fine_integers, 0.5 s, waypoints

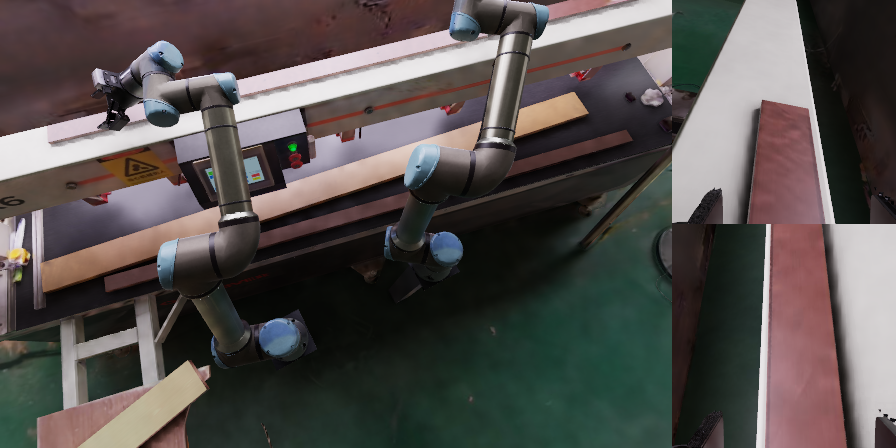R 528 -688 526, 9 -56 -82, -95 19 -23, 88. L 748 470 522, 28 81 -52, 96 -19 22, 87. Camera -119 172 1387, 29 -15 -94, -46 -89 0
52786,-68788,52639,16784,-21847,7559,8760,74791,47047,52159,-17552,-16405,-11916,8732

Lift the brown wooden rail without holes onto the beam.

43052,-67980,54200,16868,-21454,6607,8760,63269,48233,53750,-17682,-15851,-11208,8760
